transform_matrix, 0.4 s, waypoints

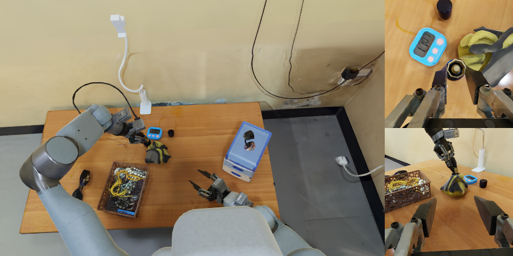R 395 18 129, 67 71 -21, 73 -69 -1, 55. L 608 226 68, 13 -45 -88, -96 -28 0, 24. Camera -9 46 1216, 50 -3 -87, -7 -100 -1
right matrix: 0.148 0.726 0.672 0.395 0.147 -0.688 0.711 0.018 0.978 -0.007 -0.209 0.129; gripper: 0.055
left matrix: 0.243 -0.961 0.132 0.608 -0.847 -0.277 -0.455 0.226 0.473 -0.001 -0.881 0.068; gripper: 0.024

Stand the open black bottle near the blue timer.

right gripper: 0.056
left matrix: 0.245 -0.960 0.136 0.600 -0.846 -0.280 -0.454 0.215 0.474 -0.004 -0.881 0.059; gripper: 0.000
